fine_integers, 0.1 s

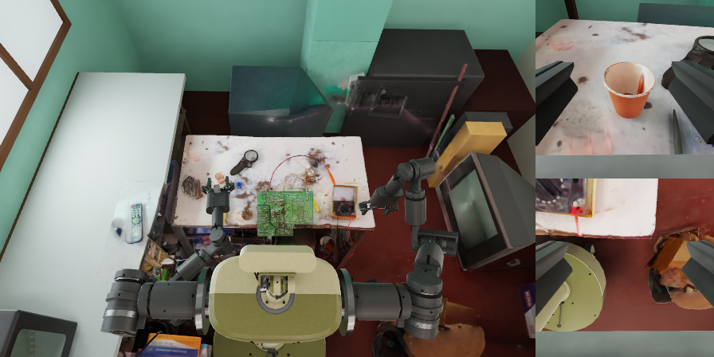R 399 -423 136, 0 0 -100, 0 -100 0, 78. L 595 245 61, 93 10 -35, 12 -99 1, 68. Camera -141 26 1375, 49 -1 -87, 1 -100 1
39946,-42289,13553,-31383,-15,-77,7760,59483,24532,6135,-25289,-1600,-17632,6790

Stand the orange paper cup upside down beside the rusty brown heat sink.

39946,-42289,13553,-31383,-15,-77,7760,59268,24245,6021,-25193,-1465,-17722,7043
